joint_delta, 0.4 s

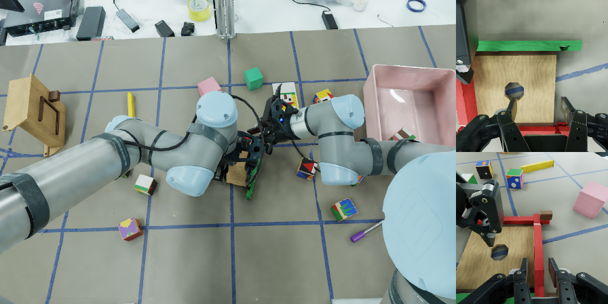R joints 89 -61 119 -164 -47 -69, 561 -64 51, 19 68 -71, 96 -27 0, 35. L joints -115 -115 -106 -49 90 81, 466 10 48, 0 -1 -100, -96 27 0, 66. Camera 177 -20 801, 41 3 -91, -2 -100 -4

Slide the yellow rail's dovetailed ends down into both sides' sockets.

R487477508525504483501 L511523511467500512499
